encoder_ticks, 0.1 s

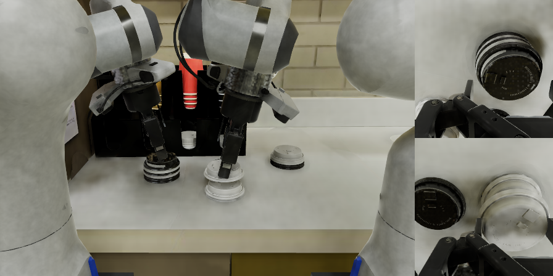R joints 8 -1 28 -161 45 165 -94, 321 -12 56, 2 23 -97, -100 8 0, 75. L joints -32 1 19 -157 -40 159 98, 401 133 61, 7 -23 -97, 97 26 1, 87. Camera -322 14 352, 94 1 -34, 1 -100 -1
2137,2037,2371,215,2564,3929,979,75,1681,2057,2264,265,1591,3862,3164,87

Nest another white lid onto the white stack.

2141,2052,2374,214,2606,3947,948,36,1681,2070,2264,271,1573,3858,3180,88
